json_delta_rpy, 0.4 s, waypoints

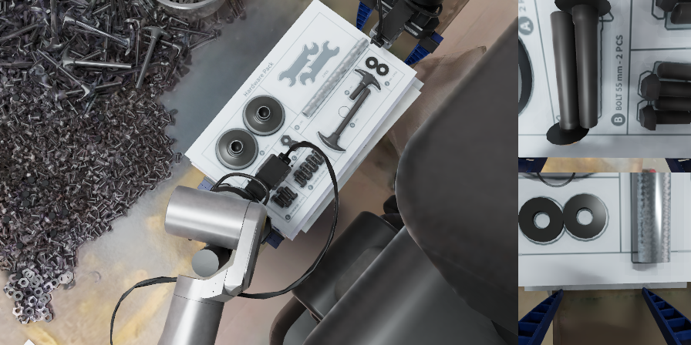R 256 -376 26, -1 31 -95, 100 5 0, 102. L 233 41 43, 1 -19 -98, -100 -8 1, 102. Camera 152 99 1002, 12 -13 -99, -74 -67 0

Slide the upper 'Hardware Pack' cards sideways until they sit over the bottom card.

{"left": {"position": {"x": 2.0, "y": -1.5, "z": -0.5}}}
